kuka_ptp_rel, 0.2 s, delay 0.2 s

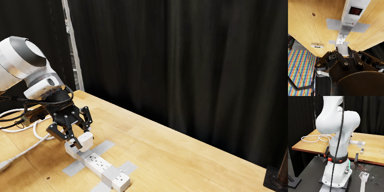R joints 44 26 -29 -130 -42 137 135, 505 2 98, 7 -65 -76, 99 11 0, 43. Camera 276 -413 456, 70 56 -43, 62 -79 -1

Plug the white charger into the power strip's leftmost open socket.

PTP_REL {A1 0.21, A2 2.00, A3 0.03, A4 1.49, A5 0.66, A6 -1.08, A7 0.79}
GRIP(2.9)
